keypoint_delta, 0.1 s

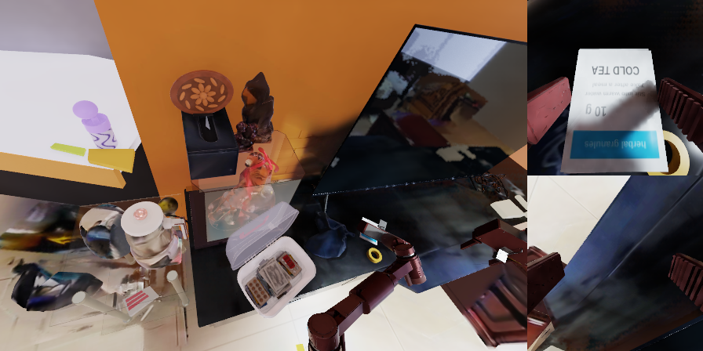R 921 645 285, 1 100 3, -84 -1 55, 91. L 618 778 421, 30 74 60, 90 0 -44, 76. Camera 865, 14 76 64, 98 -18 0

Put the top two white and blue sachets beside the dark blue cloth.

R500500500504500497496500502 L535521521504499486524500497
